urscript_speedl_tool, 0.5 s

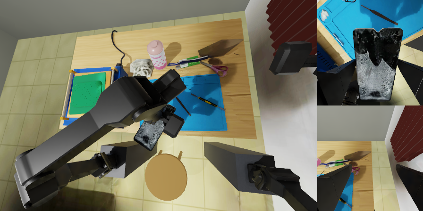R 295 321 199, 5 63 77, 100 -1 -5, 86. L -84 442 58, 1 100 0, 85 0 -53, 76. Camera 601, -18 96 22, 98 18 0

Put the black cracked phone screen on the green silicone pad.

speedl(in_tool([0.000, 0.000, 0.000, 0.00, 0.00, 0.00]), a=5) # right
rq_move(0) # right
speedl(in_tool([-0.032, -0.279, -0.032, 0.01, 0.00, -0.60]), a=5) # left
rq_move(50) # left
